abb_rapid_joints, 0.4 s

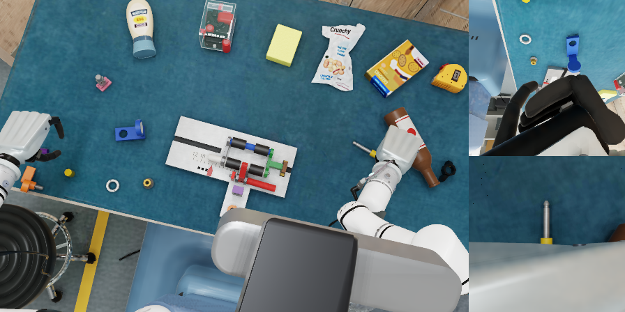R joints 63 -88 4 -79 8 66 -41, 486 -319 43, 10 25 -96, 93 -36 0, 29, tips -31 80 135, -35 123 134, -30 80 72, -46 83 67, -64 89 60. L joints -12 -37 -13 -113 71 46 0, 324 418 191, 7 -56 -82, 99 11 1, 25, tips 34 80 133, 39 121 132, 32 81 71, 49 85 65, 65 90 57. Camera 194 1 1125, 19 4 -98, 20 -98 0
T_ROB_R: MoveAbsJ [62.8,-88.2,3.5,-78.7,7.8,66.2,-40.6], vmax, fine, tool0;
T_ROB_R: g_MoveTo 28.6;
T_ROB_R: Set_thumb [-30.7,79.8,134.7];
T_ROB_R: Set_index [-35.2,122.7,134.0];
T_ROB_R: Set_middle [-29.5,80.0,72.2];
T_ROB_R: Set_ring [-46.4,83.4,66.5];
T_ROB_R: Set_little [-63.7,88.9,60.0];
T_ROB_L: MoveAbsJ [-12.2,-37.3,-12.6,-112.8,71.3,46.2,-0.3], vmax, fine, tool0;
T_ROB_L: g_MoveTo 25.2;
T_ROB_L: Set_thumb [33.8,80.2,133.3];
T_ROB_L: Set_index [38.8,121.3,131.9];
T_ROB_L: Set_middle [32.0,80.5,71.3];
T_ROB_L: Set_ring [49.2,85.4,65.3];
T_ROB_L: Set_little [65.4,90.0,57.3];

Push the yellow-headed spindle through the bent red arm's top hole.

T_ROB_R: MoveAbsJ [62.8,-89.7,3.4,-76.6,8.0,65.7,-40.7], vmax, fine, tool0;
T_ROB_R: g_MoveTo 33.7;
T_ROB_R: Set_thumb [-30.7,80.1,134.6];
T_ROB_R: Set_index [-35.1,122.6,133.9];
T_ROB_L: g_MoveTo 30.7;
T_ROB_L: Set_index [38.8,121.2,131.9];
T_ROB_L: Set_ring [49.1,85.4,65.2];
